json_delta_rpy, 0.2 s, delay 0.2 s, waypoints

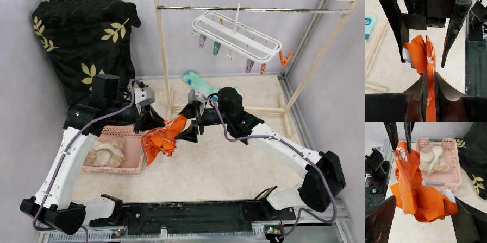R 229 37 296, 0 99 -12, 100 0 -3, 77. L 210 88 356, 12 -93 -35, -99 -13 0, 9. Camera -184 18 932, 56 0 -83, -3 -100 -2

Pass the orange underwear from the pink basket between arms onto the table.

{"right": {"position": {"x": 3.2, "y": 4.7, "z": 6.5}, "rotation": {"roll": 1.6, "pitch": 0.0, "yaw": -1.2}, "grip": 0.09}, "left": {"rotation": {"roll": 0.2, "pitch": 0.1, "yaw": 0.2}, "grip": 0.00}}
